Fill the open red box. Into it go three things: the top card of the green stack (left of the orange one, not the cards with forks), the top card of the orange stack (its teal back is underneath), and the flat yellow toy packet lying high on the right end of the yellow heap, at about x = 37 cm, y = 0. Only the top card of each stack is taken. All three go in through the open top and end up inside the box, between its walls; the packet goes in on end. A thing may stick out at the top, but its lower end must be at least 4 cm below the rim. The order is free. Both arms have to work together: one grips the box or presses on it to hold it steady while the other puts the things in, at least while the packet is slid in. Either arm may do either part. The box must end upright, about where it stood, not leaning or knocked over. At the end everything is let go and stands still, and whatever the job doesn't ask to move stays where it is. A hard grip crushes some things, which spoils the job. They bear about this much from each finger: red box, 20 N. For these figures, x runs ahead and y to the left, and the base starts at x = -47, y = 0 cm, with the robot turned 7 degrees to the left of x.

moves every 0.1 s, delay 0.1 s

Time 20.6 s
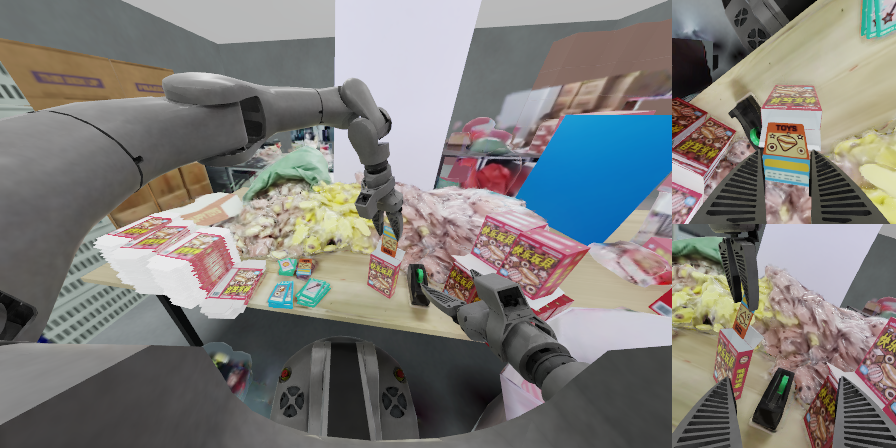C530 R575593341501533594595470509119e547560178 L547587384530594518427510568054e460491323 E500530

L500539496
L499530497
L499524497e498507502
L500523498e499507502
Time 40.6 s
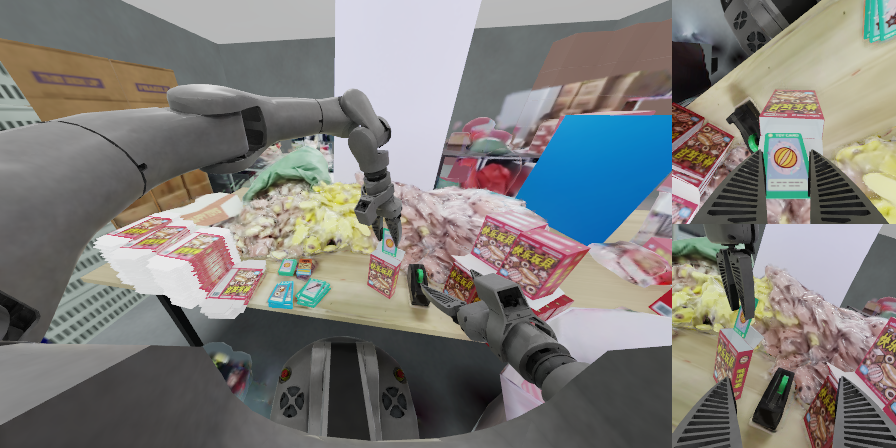C530 R575593341501533594595470509119e547560178 L547590383530594517427510568052e460492324 E500530

L498502501
L498502501
hold
hold
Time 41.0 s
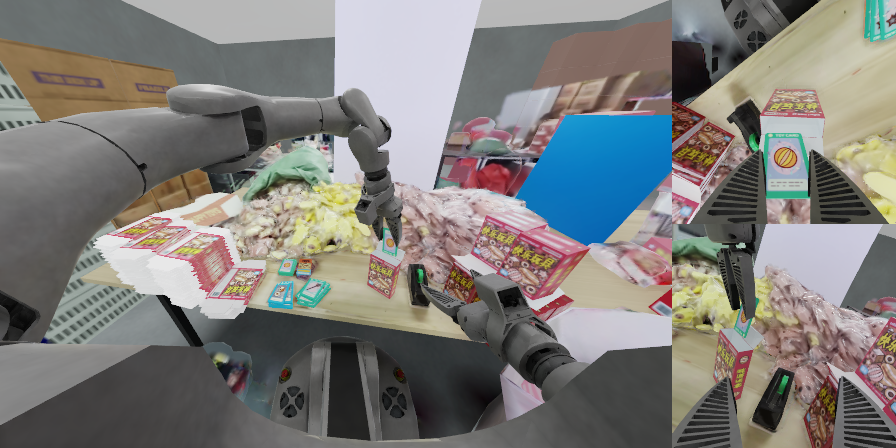C530 R575593341501533594595470509119e547560178 L547590383530594517427510568052e460493324 E500530

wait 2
L500515500
L500530500
L500525498
L500523497
L500527498e501509502
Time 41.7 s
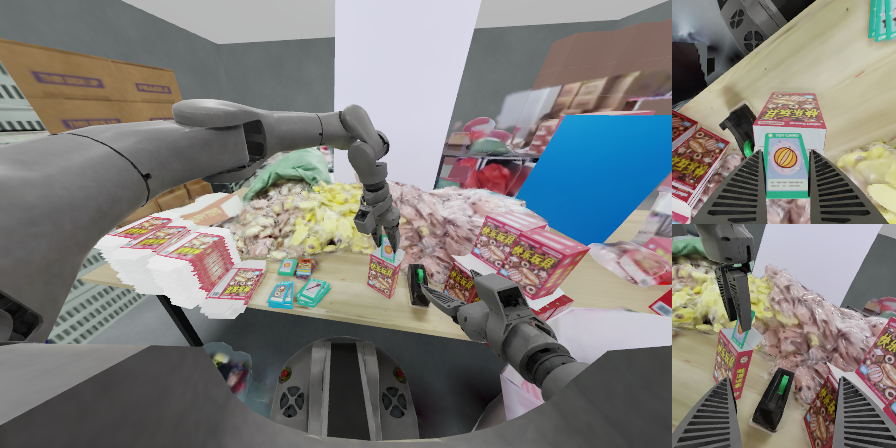C530 R575593341501533594595470509119e547560178 L546598383529594518427510568052e459497325 E500530

L500528497e503508502
L502519500
L503515501
L502517500
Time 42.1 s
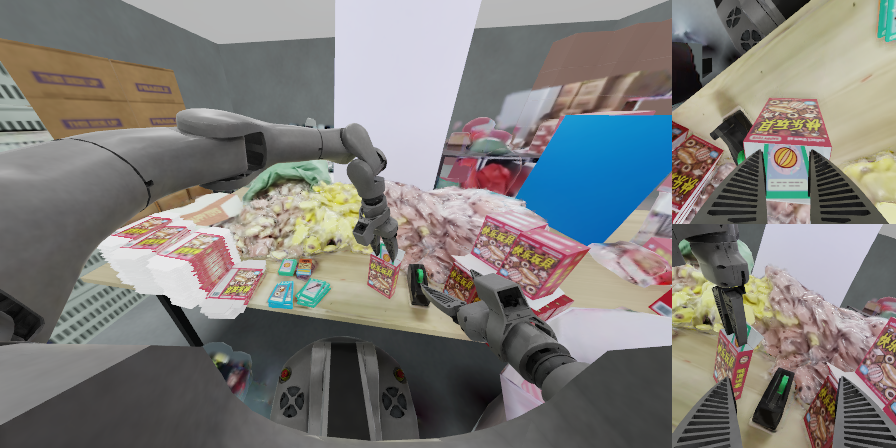C530 R575593341501533594595470509119e547560178 L546607383529594518427510568052e459499326 E500530

L502511499499500500514
L502504499499499500509
hold
L501501498
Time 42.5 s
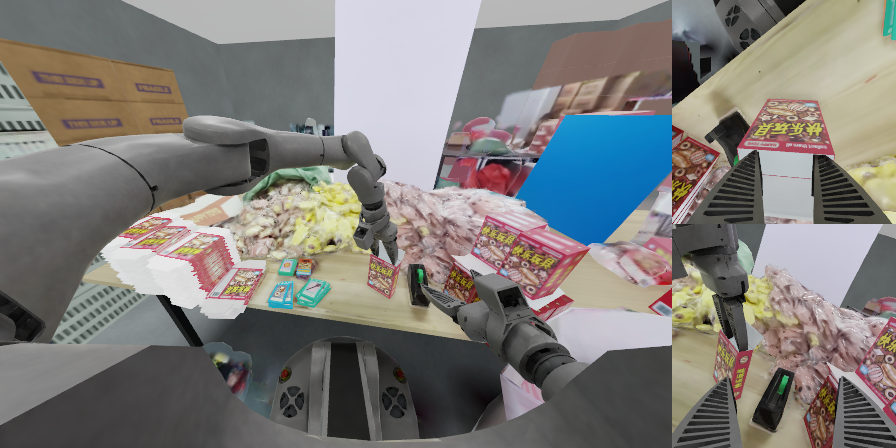C530 R575593341501533594595470509119e547560178 L547610383529594518427510567061e460501326 E500530

L501501498
L501501498
L499489498
L497478498
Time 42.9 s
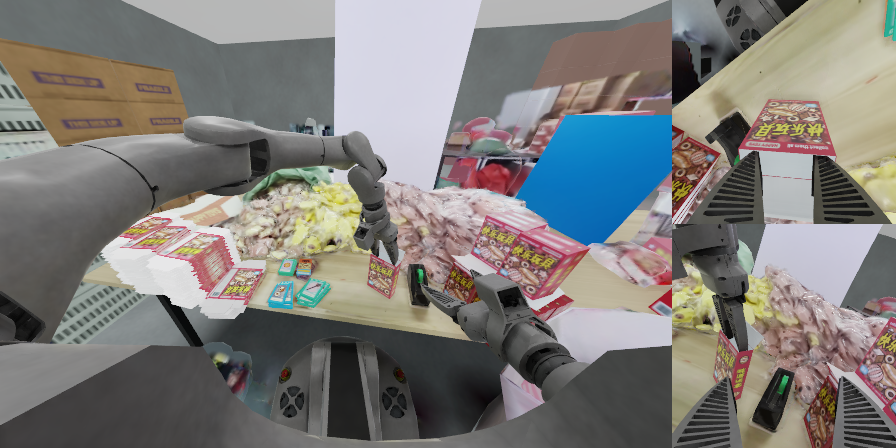C530 R575593341501533594595470509119e547560178 L547610383529594517427510567061e460501326 E500530

L490466496
L485461493
L489467495502493495500
L495476498504487490500
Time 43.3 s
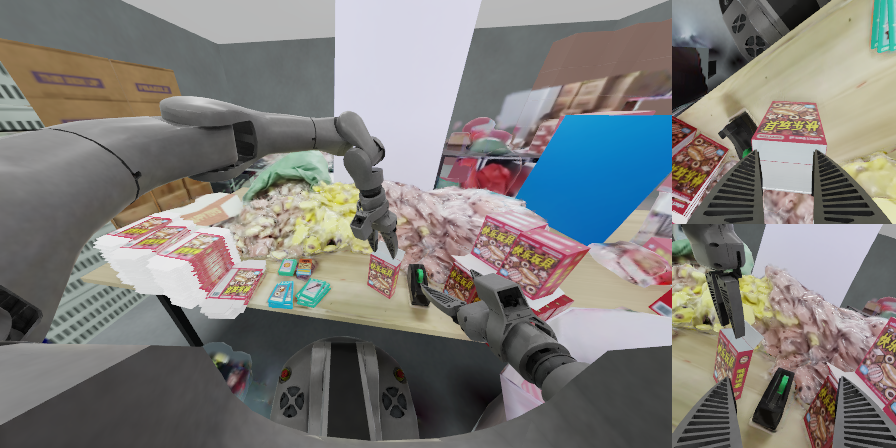C530 R575593341501533594595470509119e547560178 L544599380530594517426511566061e453496325 E500530

L498484501504485488500
L499488500504485488500
L499491499504484489500
L499491498504484489500
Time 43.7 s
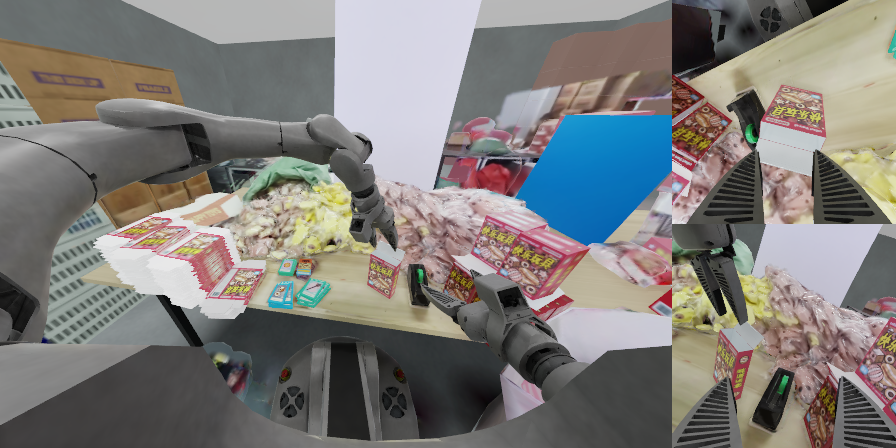C530 R575593341501533594595470509119e547560178 L543592379539587530417519552061e435497324 E500530

L500491497504485488500
L499491498505485488500
L499491498505485488500
L500490497505485488500
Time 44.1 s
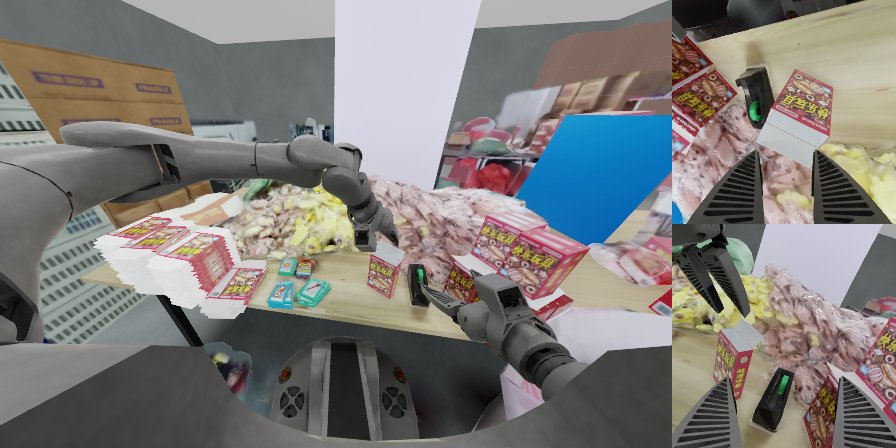C530 R575593341501533594595470509119e547560178 L543589378544578544411530535061e424503322 E500530

L500492497504487490500
L501493497503490491500
L501496499502494494500
L500499499500498498500
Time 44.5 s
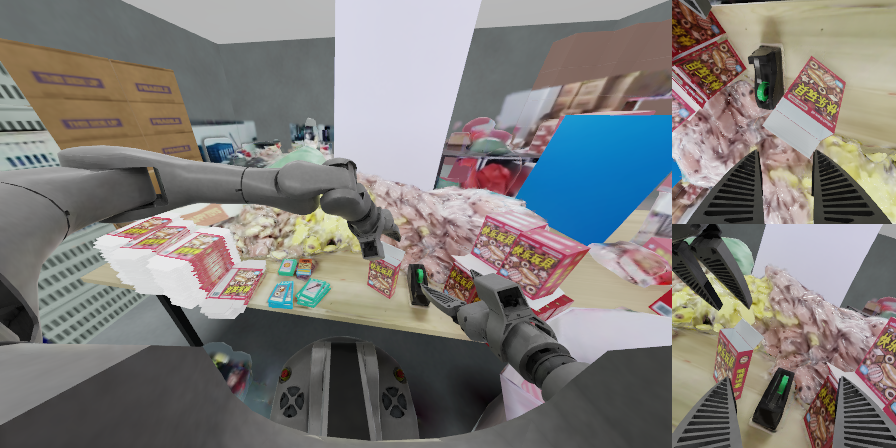C530 R575593341501533594595470509119e547560178 L543585377546570555411541523061e420510321 E500530

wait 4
B504502496
B507506493
B510510490
B512514490
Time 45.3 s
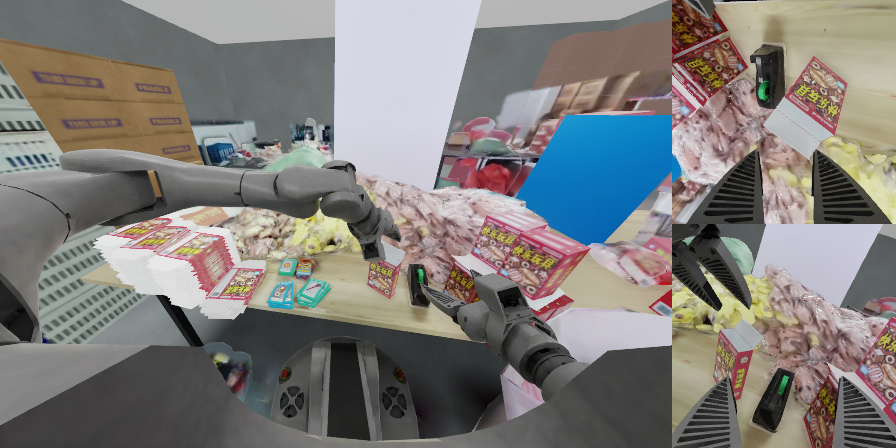C530 R575593341501533594595470509119e547560179 L543585377546569555412541522061e419511322 E500530

B513516488
B514517487
B514517487
B514518487
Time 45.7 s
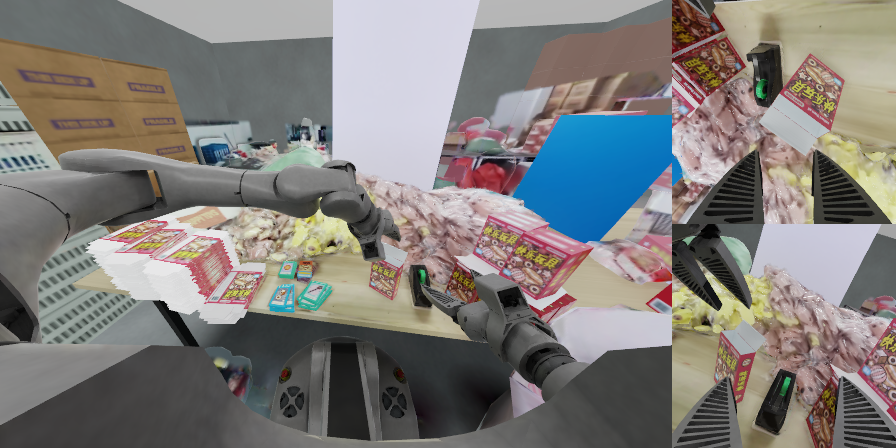C530 R571595340502533594595470509119e543561178 L539587377546569555412541522061e416512321 E500530

B514518488
B514518488
B514518488
B514518488
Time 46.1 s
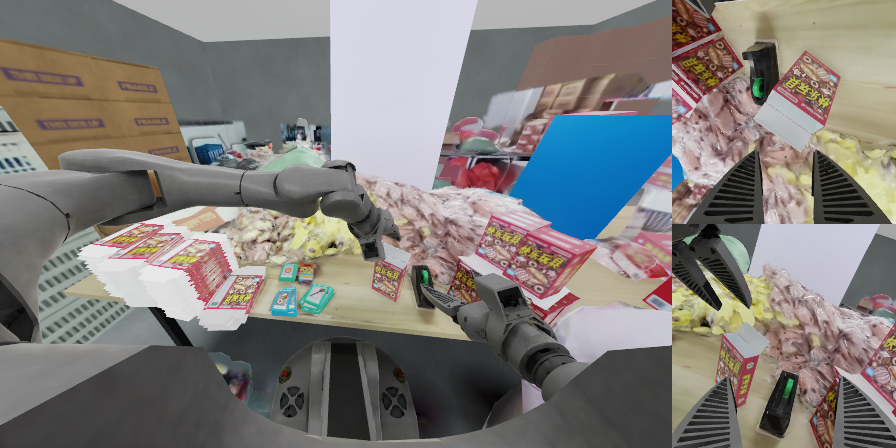C530 R571599343501533594595470510119e543565181 L539591379546569555412541522061e416516323 E500530

B514518487
B514518487
B514517487
B514517488
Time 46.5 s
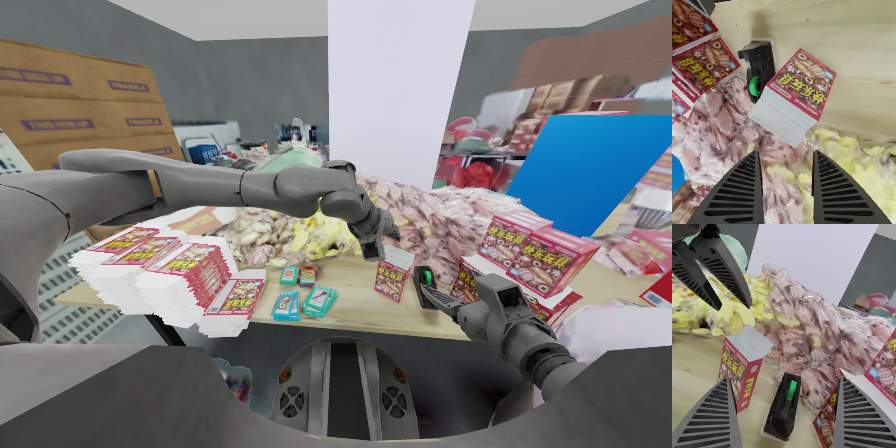C529 R571594343501533594595470510119e544560180 L539586379546569556411541521060e416512322 E500530

B514517488
B514518488
B514518488
B514518487
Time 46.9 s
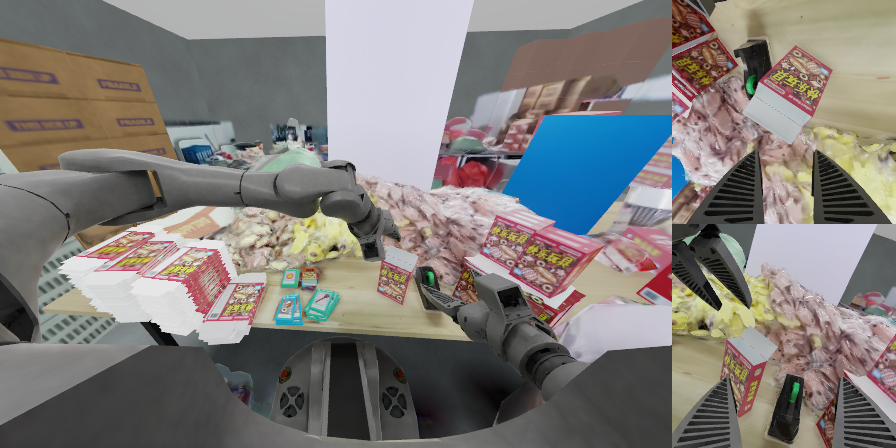C530 R572597345501533594595470510119e545563182 L540589381546569555412541521060e418515325 E500530

B514518487
B514518487
B514518488
B514518488
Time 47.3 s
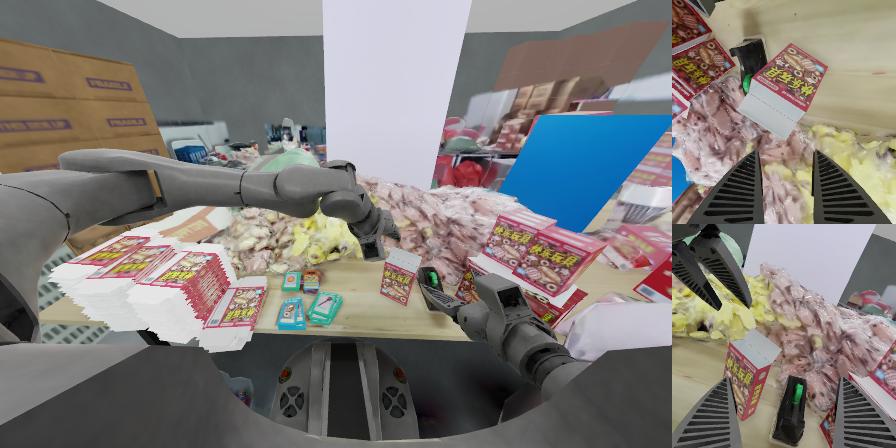C529 R570595338502533594595470509119e542561176 L538587375546569555412541522060e415512319 E500530

B514518488
B514518488
B514518487
B514518487
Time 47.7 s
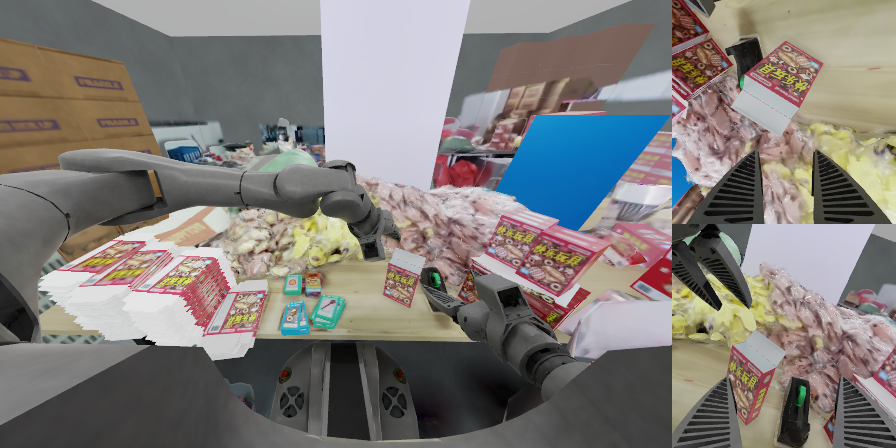C529 R573590342500533594595470511119e548557179 L541582378545569556411541521060e419508320 E500530

B514518487
B514518488
B514518488
B514518488
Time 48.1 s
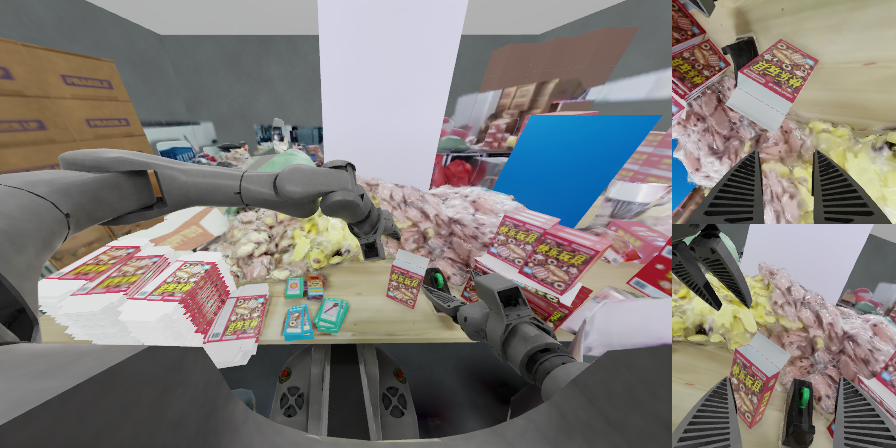C530 R575595341501533594595470510119e548561178 L543587377546569556411541521060e420512320 E500530

B514518488
B514518487
B514518487
B514518487
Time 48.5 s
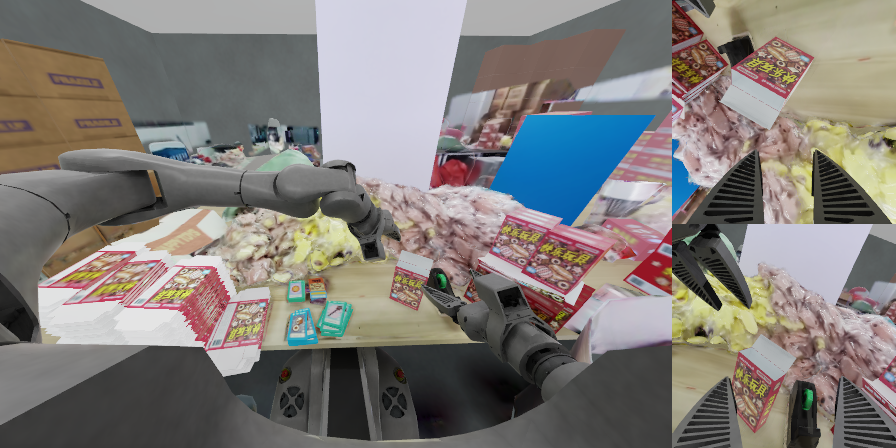C530 R571591346501533594595470510119e545558183 L539583382546569556411541521060e416509325 E500530

B514518488
B514518488
B514518488
B514518488
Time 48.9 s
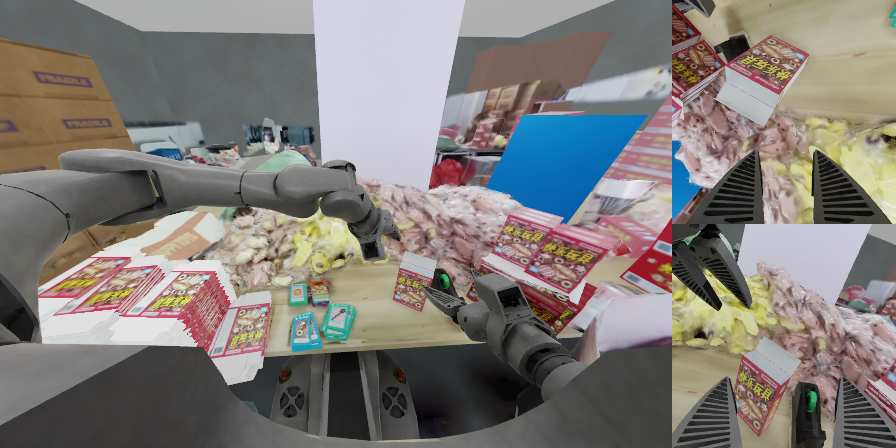C529 R573590345501533594595470510119e546557183 L541583381546569555412541521060e418508325 E500530

B514518487
B513518487
B513518487
B513518487
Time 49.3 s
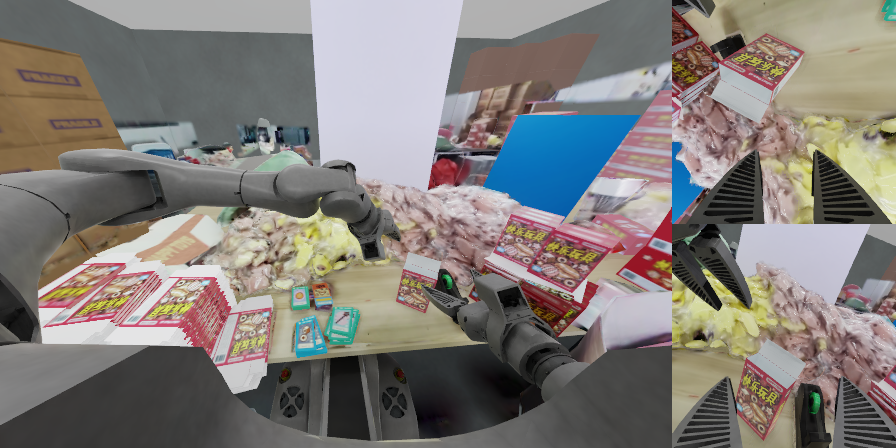C530 R574594343501533594595470510119e547560180 L542586379546569556411541521060e419512322 E500530

B514518488
B514518488
B514518488
B514518488
